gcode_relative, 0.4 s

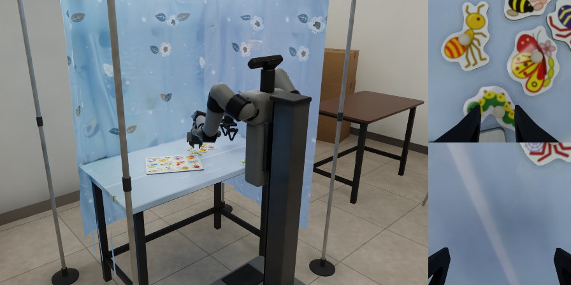R 514 -269 81, 0 0 -100, 94 -33 0, 88. L 577 -74 45, 38 -33 -87, -65 -76 0, 28. Camera -1060 1173 820, 72 -61 -34, -65 -76 0

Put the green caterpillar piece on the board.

T1 G91 G1 X0.0 Y0.0 Z0.0 A0.0 B0.0 C0.0 S89.6
T2 G91 G1 X0.2 Y-0.6 Z-1.9 A0.0 B0.0 C0.0 S29.1
